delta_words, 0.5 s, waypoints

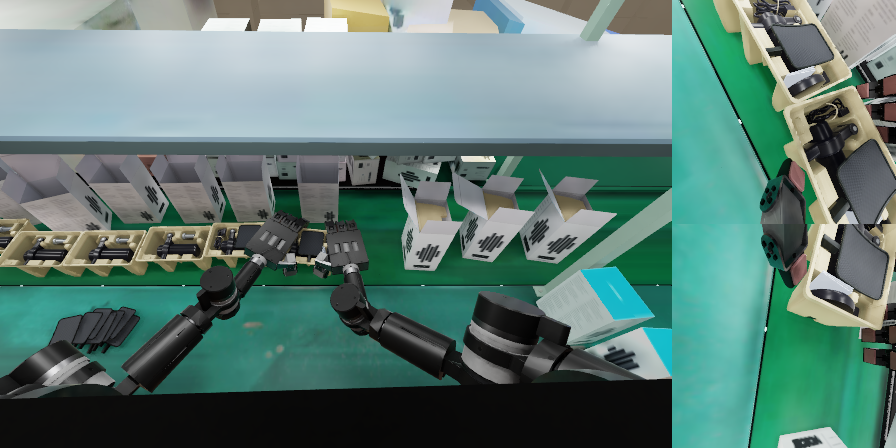R -8 854 500, -80 46 38, 57 40 71, 109, tips -37 86 164, 55 203 221, 40 229 196, 39 248 165. L -157 853 520, 76 63 15, 37 -24 -90, 109, tips -36 -92 161, 54 -211 206, 31 -234 181, 26 -251 149. Base. Camera 939, 1 79 61, 100 -1 0

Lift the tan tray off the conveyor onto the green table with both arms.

R near 1 tipaway 0 close 9t496499499i496495496m492494495r479489493 L tipaway 0 close 9t495503500i496505496m494507496r488508496 B499499500
